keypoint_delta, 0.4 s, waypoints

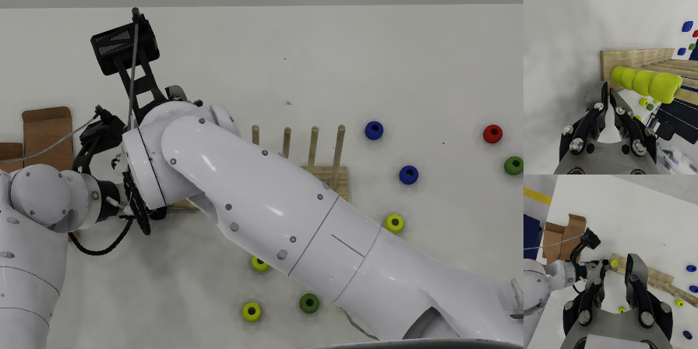R -126 819 384, -22 81 55, 93 0 38, 34. L -147 1034 344, 62 74 26, 77 -64 -1, 0. Camera 1052, 0 94 35, 100 0 0

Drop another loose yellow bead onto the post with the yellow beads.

R515485487496499499505499502
